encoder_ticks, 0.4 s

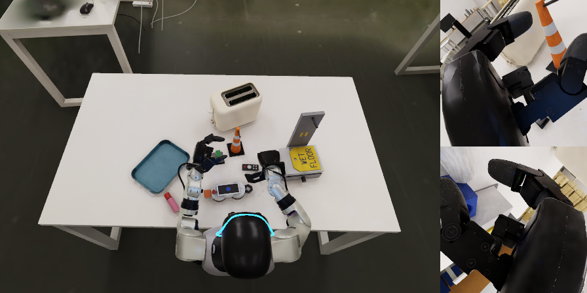R joints -25 -33 32 -7 -66 29 45, 345 -132 51, 5 -15 -99, 95 31 0, 37, tips 4 62 132, 2 108 128, -40 45 61. L joints -18 9 -4 -6 4 17 -2, 372 43 175, 25 -96 -11, -89 -18 -43, 51, tips -5 -56 132, -7 -116 135, -41 -42 56. Camera -120 48 1046, 50 1 -87, 1 -100 0
1767,1671,2410,1965,1294,2374,2564,37,4,62,132,2,108,128,-40,45,61,1845,2146,2005,1974,2091,2237,2023,51,-5,-56,132,-7,-116,135,-41,-42,56

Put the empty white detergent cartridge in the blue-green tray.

1784,1683,2412,1990,1294,2376,2526,44,4,62,132,2,108,128,-40,45,61,1845,2146,2005,1974,2091,2237,2023,48,-5,-56,132,-7,-117,135,-41,-42,56
